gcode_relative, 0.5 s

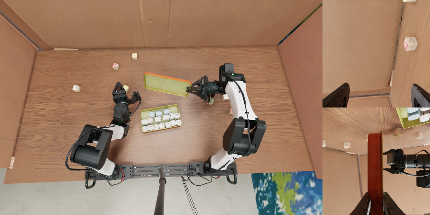R 382 -150 193, 17 88 -45, -96 24 12, 14. L 427 206 138, 98 19 -12, -12 -1 -99, 59. Camera 65 1 932, 29 -1 -96, -4 -100 0

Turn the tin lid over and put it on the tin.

T1 G91 G1 X-8.9 Y7.4 Z-6.2 A-2.4 B-9.6 C3.5 S0.0
T2 G91 G1 X3.2 Y63.0 Z-0.2 A0.1 B-0.2 C8.6 S60.2
